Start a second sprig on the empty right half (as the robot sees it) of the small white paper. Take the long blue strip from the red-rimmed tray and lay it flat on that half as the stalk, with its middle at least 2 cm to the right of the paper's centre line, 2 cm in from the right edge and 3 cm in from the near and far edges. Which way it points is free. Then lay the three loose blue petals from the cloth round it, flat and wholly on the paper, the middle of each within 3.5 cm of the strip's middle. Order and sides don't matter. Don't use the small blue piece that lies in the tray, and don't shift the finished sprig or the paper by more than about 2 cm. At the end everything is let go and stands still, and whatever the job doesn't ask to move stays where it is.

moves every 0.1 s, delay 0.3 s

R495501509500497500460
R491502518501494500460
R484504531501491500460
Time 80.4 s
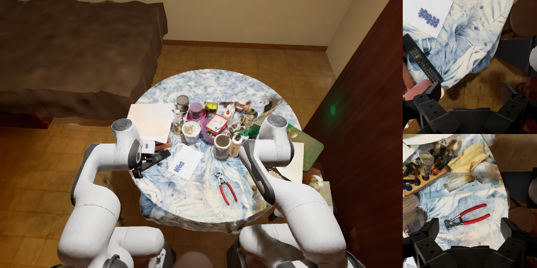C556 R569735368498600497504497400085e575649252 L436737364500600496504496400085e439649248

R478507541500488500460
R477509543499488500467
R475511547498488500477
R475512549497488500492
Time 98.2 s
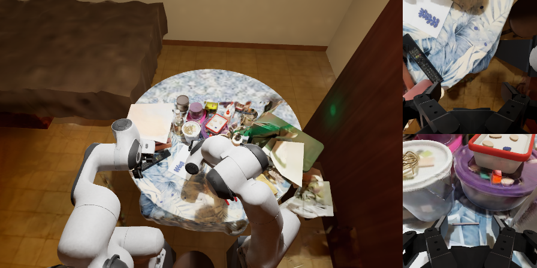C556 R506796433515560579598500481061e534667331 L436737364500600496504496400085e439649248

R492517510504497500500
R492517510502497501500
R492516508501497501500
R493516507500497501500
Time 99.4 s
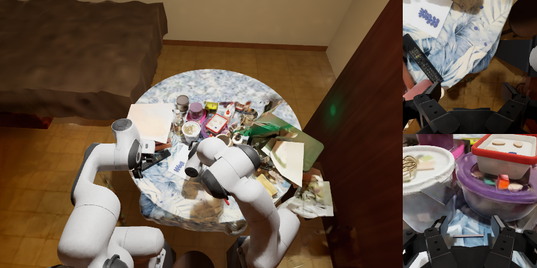C556 R506798438515553584598501482061e531671333 L436737364500600496504496400085e439649248

R497507500
R496502499
R497499498
R499497498
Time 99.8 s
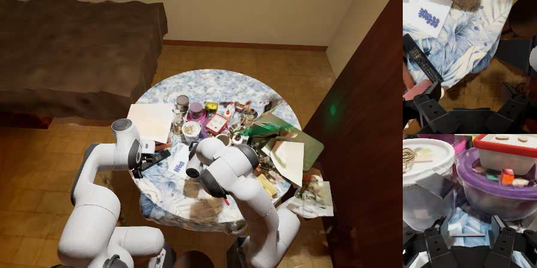C556 R506802439514553584599500484061e530673335 L436737364500600496504496400085e439649248

R500497498
R501496498
R501496498
R501496498
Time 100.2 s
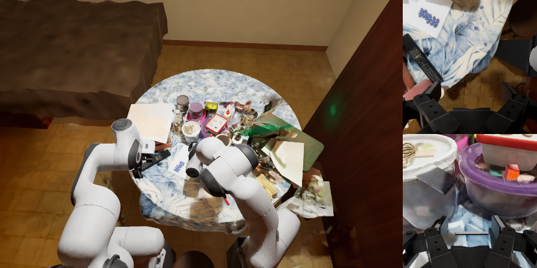C556 R505803439513554583599501484061e530674335 L436737364500600496504496400085e439649248

R501496499
R501496499
R501497499
R502498498
R502499498
R502500498
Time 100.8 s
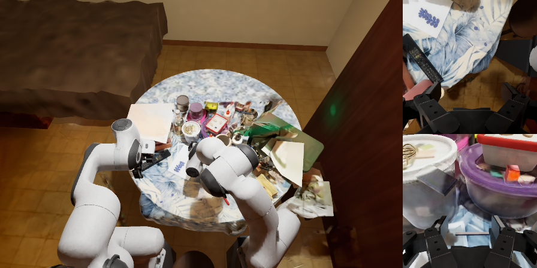C556 R505802439512554583599502484061e530674335 L436737364500600496504496400085e439649248

R502500498
R502501498
R501501498
R501501499
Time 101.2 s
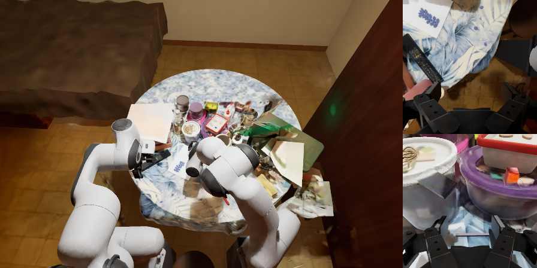C556 R505802439512554583599502484061e530673335 L436737364500600496504496400085e439649248

hold
hold
hold
hold
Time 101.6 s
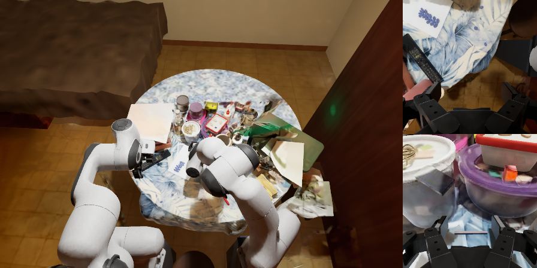C556 R505802438512554583599501484061e530673335 L436737364500600496504496400085e439649248

R500501502
R501504503
R501505503
R501507504
R500508504
R500509504
R499509504
R499508504
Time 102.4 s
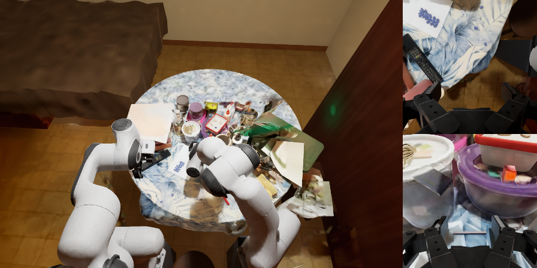C556 R506802438513554583599501484061e531673335 L436737364500600496504496400085e439649248

R499508503
R498508503
R498508503
R498508503
R498506504
R497503505
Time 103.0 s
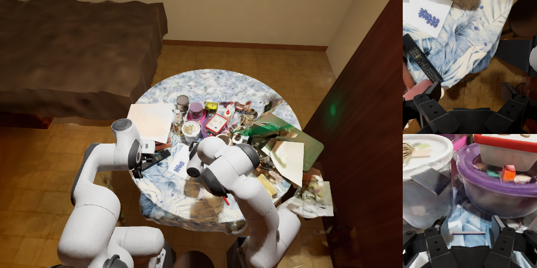C556 R506803438513554583599501484061e531674335 L436737364500600496504496400085e439649248

R497501504
R498499503
hold
hold
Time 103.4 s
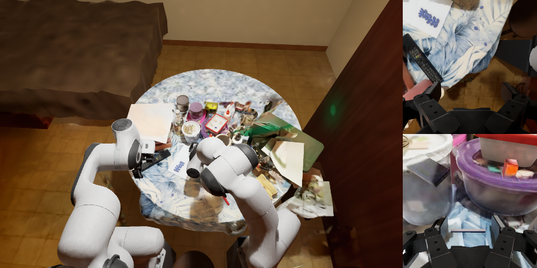C556 R506805439513554583599500484061e530675336 L436737364500600496504496400085e439649248

hold
hold
R501501499
R501502498
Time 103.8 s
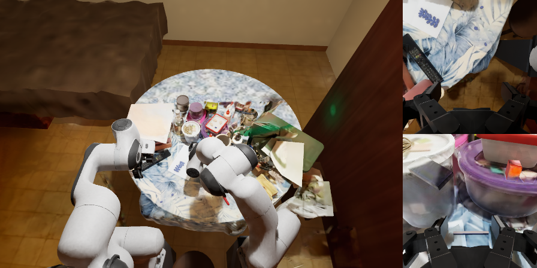C556 R505804440513554583599501484061e530675336 L436737364500600496504496400085e439649248

R502503498
R502504498
R502504497
R502504497
R501504497
R501503498
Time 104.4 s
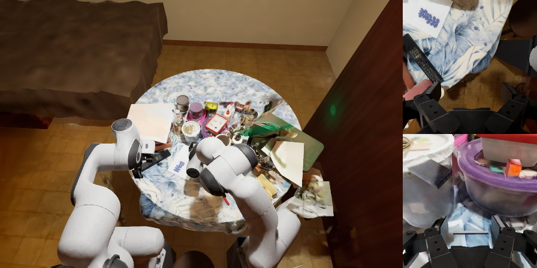C556 R505805439513554583599501484061e530676336 L436737364500600496504496400085e439649248

R501503498
R501503498
R501502498
R501502498
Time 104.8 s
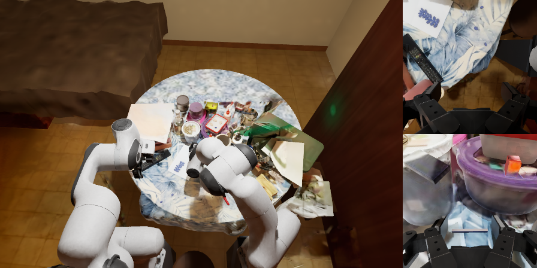C556 R506806439513554583599501484061e529676337 L436737364500600496504496400085e439649248

R501501498
hold
hold
hold
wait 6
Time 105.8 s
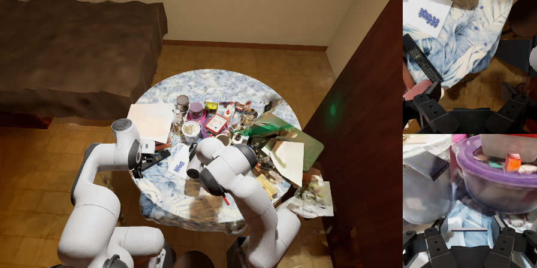C556 R506806439513554583599501484061e529676337 L436737364500600496504496400085e439649248

hold
R500500497
R499500496
R500500496500500500486
R500500496500500500486
R499499496500500500488
R499500496
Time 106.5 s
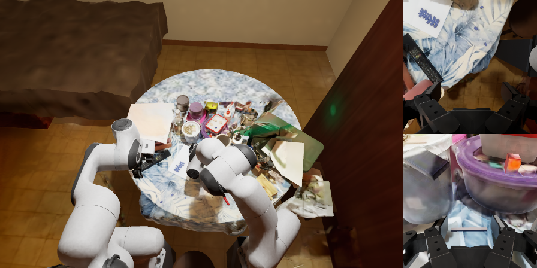C556 R506806439513553584599501484059e529676337 L436737364500600496504496400085e439649248

R499500497
R499500497
R499500497
R499500497
R499500497
R499500497
R500500497
R500500497
R500500497
R500500497
R500500497
R500500498
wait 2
